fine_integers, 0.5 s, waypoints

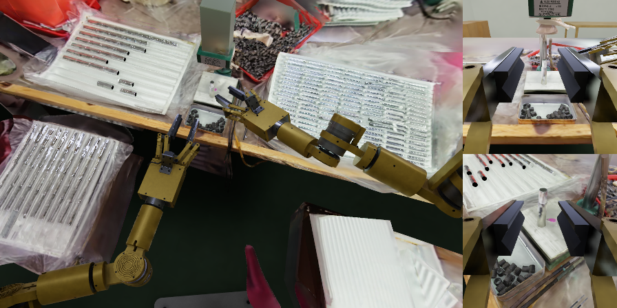R 692 -99 114, 74 52 -42, 58 -82 2, 35. L 577 12 166, 94 -34 -7, -34 -94 0, 35. Camera 151 -36 915, 40 -7 -91, -8 -100 5
69238,-9947,11450,-22969,-7438,-14731,3498,57698,1205,16597,21072,-3610,19674,3486

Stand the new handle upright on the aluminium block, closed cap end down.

done
